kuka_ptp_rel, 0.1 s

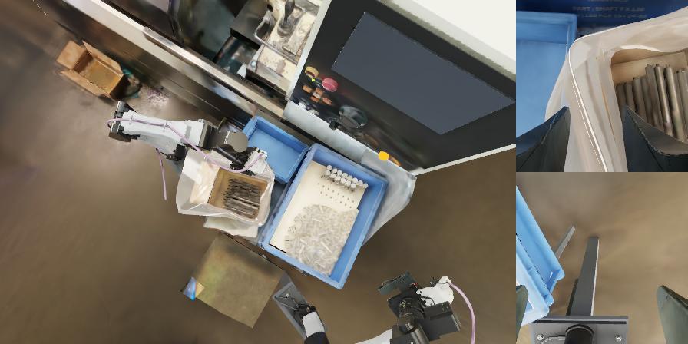R joints -12 86 110 -87 -6 -10, 277 -447 305, 46 1 -89, 0 -100 -2, 87. L joints -50 67 66 -36 13 9, 190 122 242, 32 -74 -60, -91 -41 2, 35. Camera 96 -7 1299, 9 11 -99, 78 -62 0

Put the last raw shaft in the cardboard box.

L: PTP_REL {A1 3.43, A2 1.50, A3 0.03, A4 0.17, A5 3.85, A6 3.52}
L: GRIP(33.8)
